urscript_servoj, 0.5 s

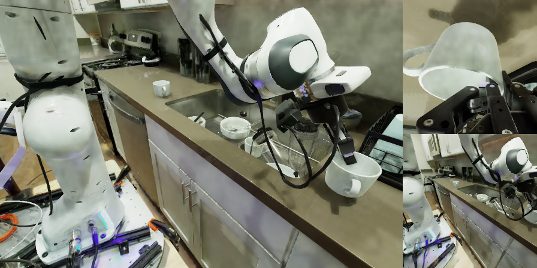R joints -7 6 -33 -129 -40 162 52, 489 -423 86, 24 -52 -82, 83 55 -11, 11. Camera -5 -492 368, 54 67 -51, 78 -63 -1
servoj([-0.1300, 0.0993, -0.5808, -2.2569, -0.7010, 2.8353, 0.9105])
rq_move(223)

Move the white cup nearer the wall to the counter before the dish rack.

servoj([-0.2005, 0.2241, -0.5595, -2.1928, -0.5865, 2.9308, 0.7853])
rq_move(255)
